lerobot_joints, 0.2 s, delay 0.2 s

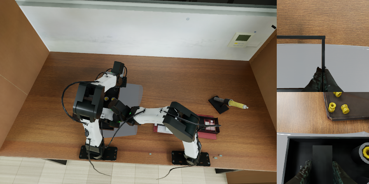R joints 66 112 67 0 -12 -20, 173 225 84, 9 71 -70, 99 -2 11, 23. L joints -11 108 68 -22 -5 -8, 441 178 75, 50 -1 -87, -3 -100 0, 3. Camera -145 38 925, 52 1 -85, 5 -100 2
{"right_j1.pos": 65.6, "right_j2.pos": 111.9, "right_j3.pos": 66.7, "right_j4.pos": 0.4, "right_j5.pos": -12.0, "right_j6.pos": -20.4, "right_grip.pos": 24, "left_j1.pos": -11.3, "left_j2.pos": 107.5, "left_j3.pos": 68.4, "left_j4.pos": -21.5, "left_j5.pos": -4.8, "left_j6.pos": -7.6, "left_grip.pos": 4}

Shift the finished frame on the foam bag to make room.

{"right_j1.pos": 66.6, "right_j2.pos": 114.6, "right_j3.pos": 64.9, "right_j4.pos": 2.4, "right_j5.pos": -12.7, "right_j6.pos": -21.0, "right_grip.pos": 0, "left_j1.pos": -11.3, "left_j2.pos": 110.8, "left_j3.pos": 66.9, "left_j4.pos": -20.9, "left_j5.pos": -5.1, "left_j6.pos": -10.1, "left_grip.pos": 0}
